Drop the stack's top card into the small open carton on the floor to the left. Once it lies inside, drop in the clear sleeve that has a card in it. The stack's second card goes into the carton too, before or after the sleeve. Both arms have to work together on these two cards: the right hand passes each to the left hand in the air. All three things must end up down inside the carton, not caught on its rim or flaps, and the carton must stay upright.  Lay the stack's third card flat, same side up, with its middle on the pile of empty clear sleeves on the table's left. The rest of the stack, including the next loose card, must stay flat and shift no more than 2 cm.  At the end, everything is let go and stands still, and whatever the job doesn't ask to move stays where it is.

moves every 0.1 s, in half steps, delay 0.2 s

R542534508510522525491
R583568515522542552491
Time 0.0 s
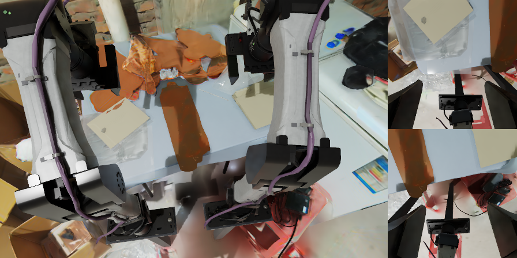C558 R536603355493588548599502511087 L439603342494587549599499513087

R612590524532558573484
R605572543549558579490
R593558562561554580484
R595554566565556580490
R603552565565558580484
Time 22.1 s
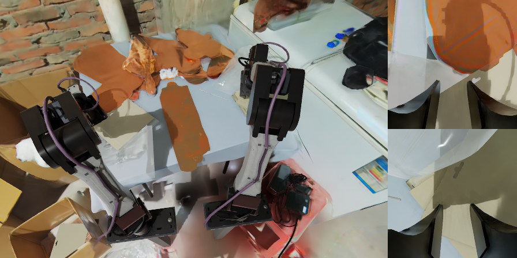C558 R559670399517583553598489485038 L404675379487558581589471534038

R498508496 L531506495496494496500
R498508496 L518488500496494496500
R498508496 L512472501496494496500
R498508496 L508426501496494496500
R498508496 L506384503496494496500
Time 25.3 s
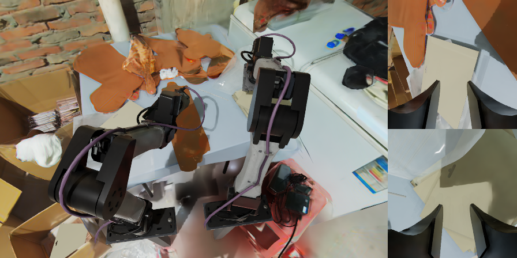C558 R560660399519579558598488484038 L464660367473553580562573472038

R420460521514480499500 L483534485500498542500
R432478518510482501500 L473542490504494522500
R453498514506488501500 L476544494507494513500
R473518510500492502500 L482536496509496507500
R479538506496494502500 L484526497510496505500
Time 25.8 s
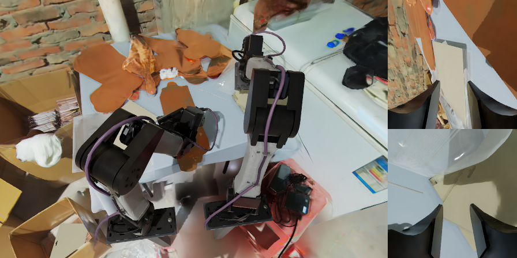C558 R551660401515579560599488491038 L469667364465548581534587464038

R479528508498494502500 L486516499510496503500
R479502510504494500500 L486514499510496503500
R481482514510494501500 L486518495508498505500
R481474516512494501500 L483522490506498504500
R481474516512494501500 L483512490504498504500
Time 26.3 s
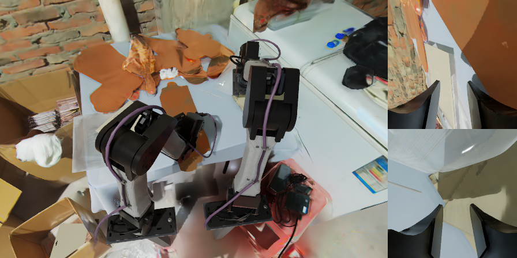C558 R551668400514583554599489492038 L469674365465546582534588466038

R481474516512494501500 L485508489
R483484515510494501500 L485508485
R487494513508496501500 L485508485
R493502509506498501500 L485508485
R495510508502498500500 L483508485
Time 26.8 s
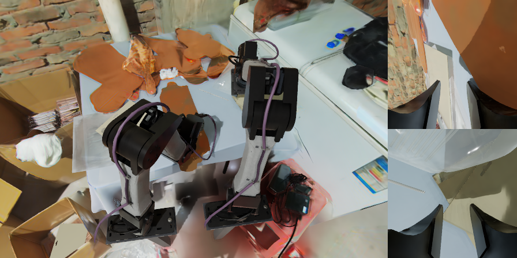C558 R549668400513583554599489494038 L469675366464543583534589469037

R495510508 L485508487497498506500
R495512508 L487508489496498506500
R497514508 L489508491496498504500
R497516506500498502500 L491508493
R497516506 L493508493
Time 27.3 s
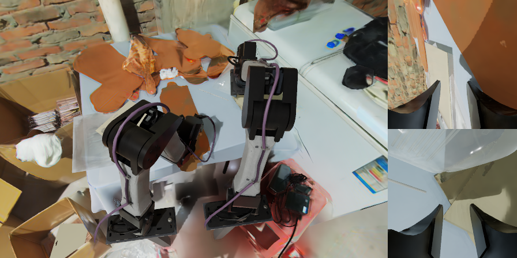C558 R549668400513583554599489494038 L468675365464542583533589469036

R497514506 L494508496
R497510508 L496508496
R497506508 L496508496
R497506508 L498508496
R497504508 L498508496
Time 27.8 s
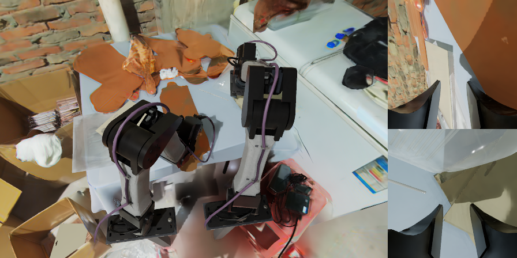C558 R549670400513584553599489494038 L467675365463542583532590469036

R499502508 L498506496
R499500506 L498506496
L498506498
L498506498
L498506498
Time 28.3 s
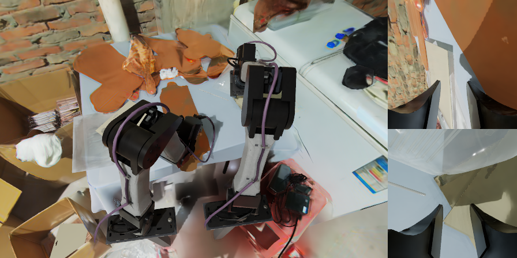C558 R549670401513583554599489494038 L467675365463542583532590469036

L500506498
L500506498
L500506498
L500506498
L500506498
L500506498
L500506498
R500500498500502500517 L500506498
R500500498500502500517 L500506498
R500500498500502500510 L500506498
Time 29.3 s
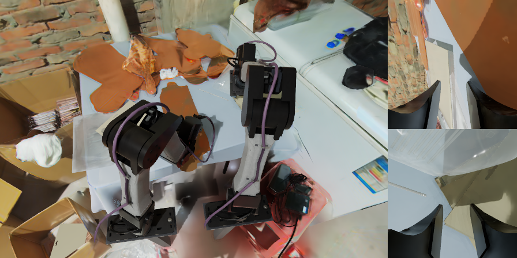C558 R548670401512583554599489495041 L467675365463542583532590469036

L500506498
L500506498
L500506498
L500506498
L500506498
L500506498
L500506498
L500506498
L500506498
L500506498
L500506498
R500498500500500500478 L500506498
R500498500500500500478 L500506498
R500498500500500500486 L500506498
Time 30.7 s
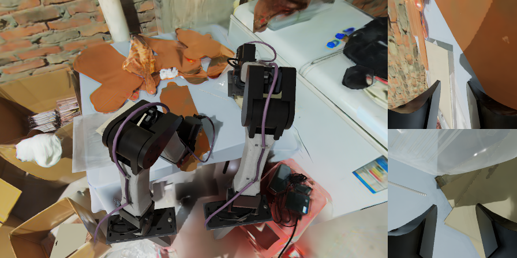C558 R548671401512583554599489494051 L467675365463542583532590469036

L500506498
L500506498
L500506498
L500506498
L500506498
L500506498
L500506498
L500506498
L500506498
L500506498
L500506498
R522500498500504500500 L493506507
R545500494500510500500 L486506519
R563498491500516500500 L481506529
R577500487500518500500 L485504537
R580500485500520500500 L492504543498506498500
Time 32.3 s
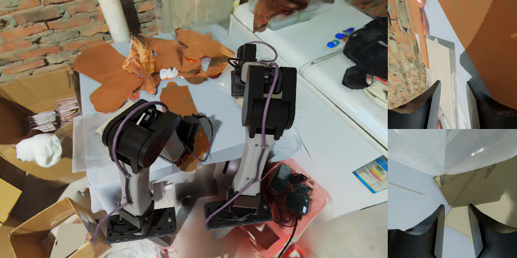C558 R550671400513583554599489493033 L464675365460541582532590470036

R576500482500518500500 L496504546498508496500
R551500488500512500500 L507500539502510496500
R529498492500506500500 L514496527506512499500
R514486499504502498500 L522484520513516509500
R510474503506502497500 L527472516520518520500
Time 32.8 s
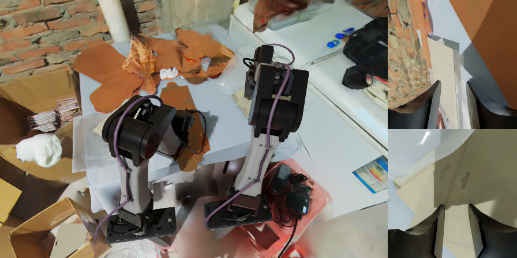C558 R563671398519583552598489482033 L459675370456541580531591471035

R510450505512502495500 L527462514526518526478
R509424507518502496500 L525454512531516531478
R509400509525502494500 L525442514534512529472
R509390509527502494500 L526422520538510525486
R510420505520502496500 L523426518531506515495
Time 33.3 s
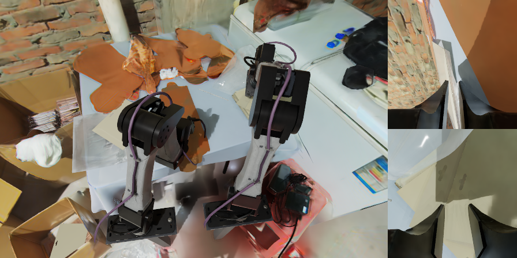C558 R563667398520581555598489481033 L459677369457532585514595472010

R508454501512502497500 L523426518525506508500
R508478499 L518400504528504502500
R508486499 L515372489532504501500
R508484499 L512344481536502499498
R508486499 L512330481538502499498
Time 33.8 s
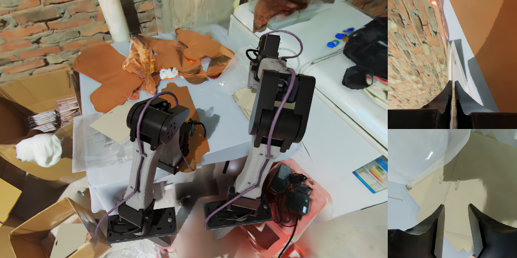C558 R564657400521576562597489480033 L459673368457523587503597475003

R508486499 L513372489530500501498
R506486501 L512418495520500502498
R506488503 L512454501512500501498
R504492502 L512460501512502501498
R502496502 L514458503514502499498
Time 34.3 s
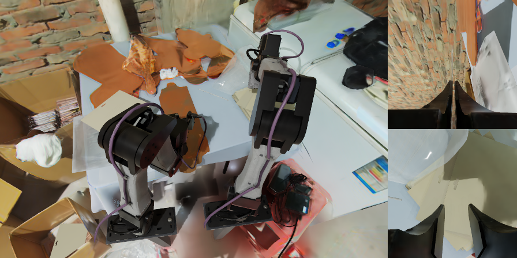C558 R564655399522575562597489480033 L459655365458513590502599487003

L514454505516502497498
L514454505516502495498
L509460507516500495498
L505470506514500495498
L503482506508500497498
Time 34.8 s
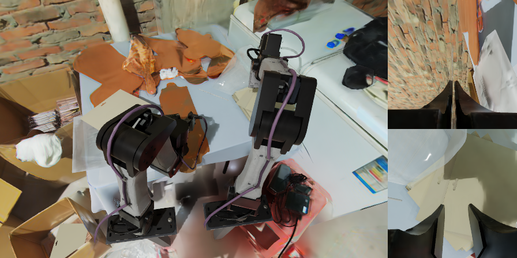C558 R564655399522575563597489479033 L460652365458511590501599488003

L503490506506500497498
L503494506
L504496504
hold
hold
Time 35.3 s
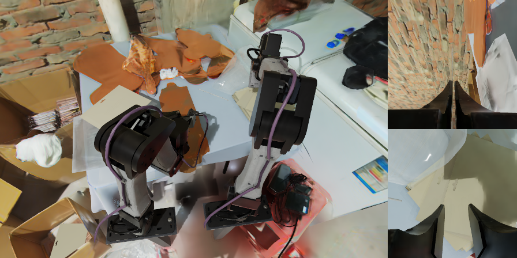C558 R564655399522574563597489479033 L461650365458507590502600493003

L500504500
L500504500
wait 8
R524502474512512527500 L446498477501494492499
R549504448525524556500 L393492457501488484499
R568502428537534579500 L347488435504482478499
R564496433546536592500 L335486430504482474499
R543490447552530597500 L349498435502490472499
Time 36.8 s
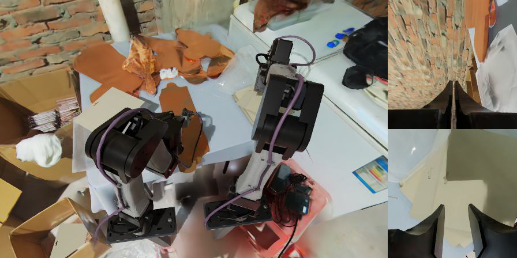C558 R572656392520574564595502468033 L451648361453507588506600495003

R530488454556526599500 L359512440496496472499
R528484454558526599500 L364522442492500471499
R532478451560526599500 L372534447491504469499
R534478453560524597500 L380544448491506465499
R536484453560522595500 L386540450495506461499
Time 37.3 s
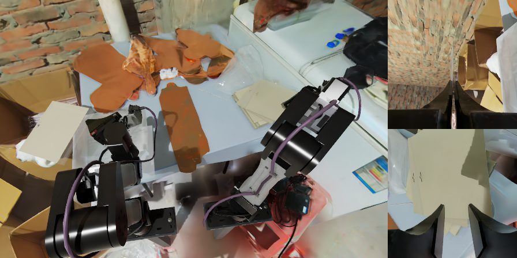C558 R591658373507558581556565449033 L409639343434506575520597510003

R524510460551516587504 L390526450508504458499
R513524467543510578500 L390516446516500459499
R497540486533500555500 L397530435520496458499
R488552497527494538500 L400544427522492454499
R479570506518488522500 L405550414526486452499
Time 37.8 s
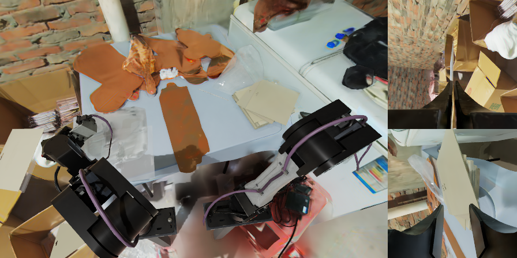C558 R601660363505535594507593465036 L380643326427518566537591517003

R475582508513486513500 L408546406532480453499
R479558506509488507500 L410548398536476453499
R478534504508488505500 L411554392538472451499
R480512502508488505500 L411560388538470451499
R480512500505488506500 L414562384540468449499
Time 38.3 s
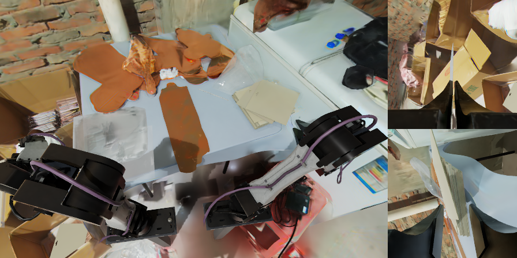C558 R600671364503530595500595470036 L359650305420526553551577539003

R478516498503490508500 L416564382540466449499
R476518498501490510500 L416568380543464447499
R480518498501492510500 L423578387545462446499
R486514499501494508500 L431588392547460444499
R490508499 L450608409553454444499
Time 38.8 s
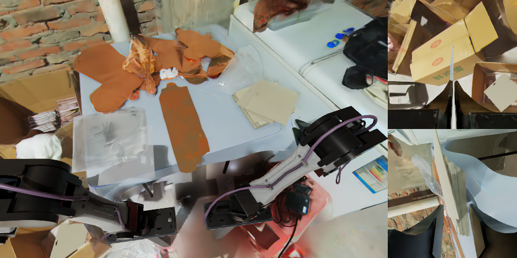C558 R599671364500527596501596473036 L336658278414537537551553567003

R496502500 L461624420557448445499
L477644440565438443499
L486656449569430446499
L501670466575420448499
L510678477579414451499
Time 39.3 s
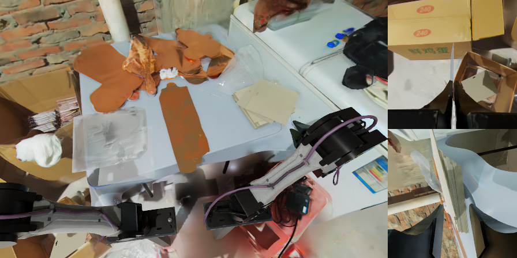C558 R598673364497527596499596473036 L321676261417550524536517592003

L517686487580406455499
L514684495580402459499
L508680501579398465499
L504674502579396467499
L500616502558424479499
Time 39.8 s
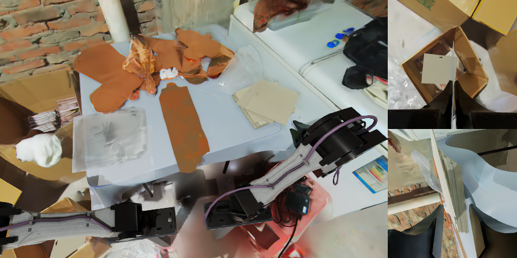C558 R598673364497526596499596474036 L324712258428569509483471594003

L502560502537452489499
L500514502518474496499
L496500500510486499499
L498502500506492499499
L500502502504494498499
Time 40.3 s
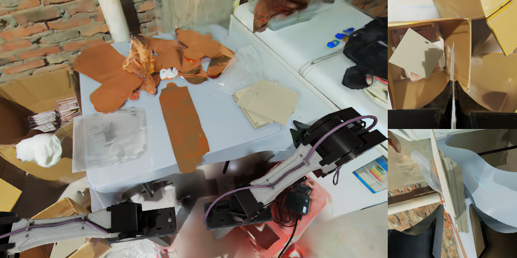C558 R598673364497526596499596474036 L324730258434575502448452571003

hold
L504506502
L504506502
L504504502
L504506502
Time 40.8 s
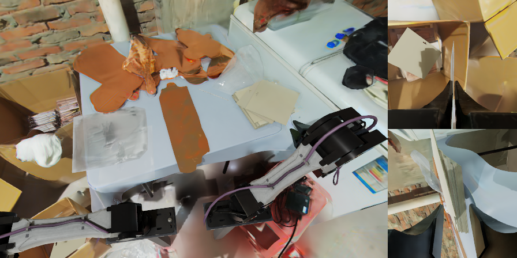C558 R598673364497526596499596473036 L324729258434575501445451568003

L504506502
L504506500
L506506501
L506506501
L506506501
L506506501
L506506501
L506506501
L506506501
L506506501
L504506500
L504504500
L504504500
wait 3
R485500513498494500500 L502500500500500500540
R470502524498490500500 L500500500500500500540
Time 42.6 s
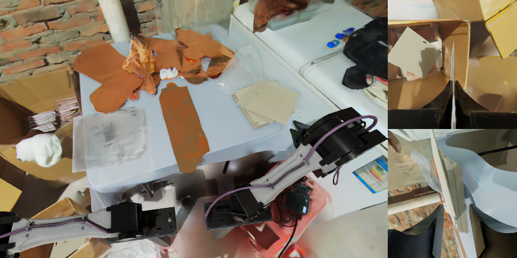C558 R598673364497527596499596473036 L324730258434575502445451568003

R457502532498484500500 L500500500500500500530
R451502536500482500500
R466502525500488500500 L500444498504502502500
R479502514500492500500 L497386494506506504500
R491500507500496500464 L495330492507508507500
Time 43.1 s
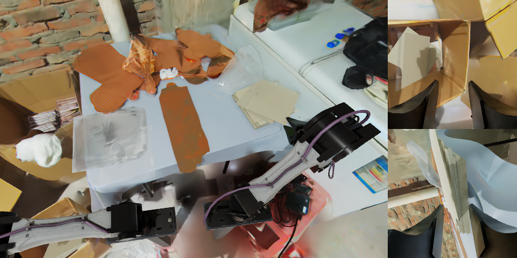C558 R591673369489527596501596473036 L324730258435576502445451568042

R496496504500498500464 L471274489509510515500
R496484504506498501482 L461250483508510521500
R496476504510498501495 L477266484509510517500
R496464504516498501495 L506302501513512509500
R496454502522498502500 L521322518516514505500
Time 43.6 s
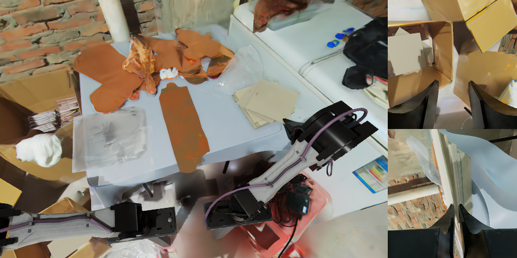C558 R590672370488525596502597475006 L322703258432573506449448568042

R491438487520498504500 L535334539520516506500
R486424471518498504500 L542334552519518510500
R462416473514494503500 L558346575523522512500
R448400479514490499500 L576366597525524510500
R411400510515482493500 L594392620531526509500
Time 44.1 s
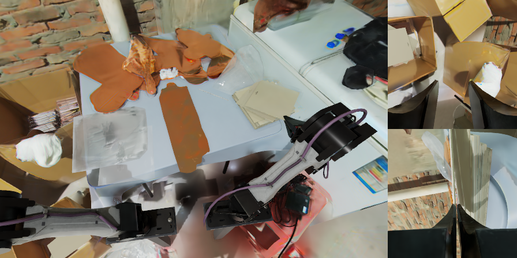C558 R588664368489516598497599484002 L326672262431570517456440567042

R380410536511474493500 L602406643533528509500
R355424554506470495500 L607410654535530511500
R357430558504474494500 L601404651537528515500
R365438551502482498500 L596398645536528519500
R370448547498484500500 L590394642538526521500
